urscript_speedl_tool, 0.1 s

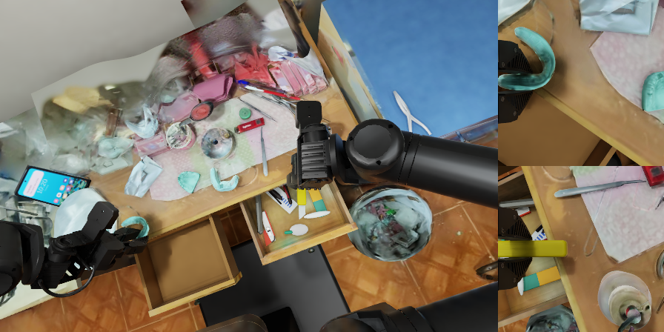R 19 715 76, -12 99 -10, 99 12 -1, 22. L -425 728 -64, 5 99 8, 83 0 -56, 22. Camera 769, -16 97 17, 99 16 0

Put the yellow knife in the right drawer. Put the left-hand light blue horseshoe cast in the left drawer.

speedl(in_tool([-0.019, 0.002, -0.010, 0.05, -0.03, -0.31]), a=5) # right
rq_move(255) # right
speedl(in_tool([-0.020, 0.041, -0.001, 0.02, 0.00, -0.13]), a=5) # left
rq_move(255) # left
